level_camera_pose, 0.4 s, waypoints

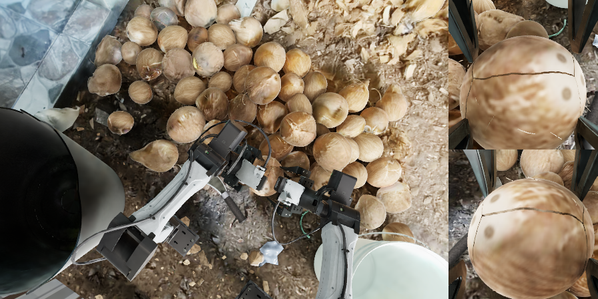R 157 839 28, -66 64 39, 37 -17 91, 97. L 88 833 65, 66 73 -18, -44 19 -88, 81. Camera 1099, 0 99 16, 100 0 0
R539710257434564539537483591097 L522708266566573482456519412081

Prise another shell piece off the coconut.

R539710257434564539538483591098 L522708266566573482456519412040
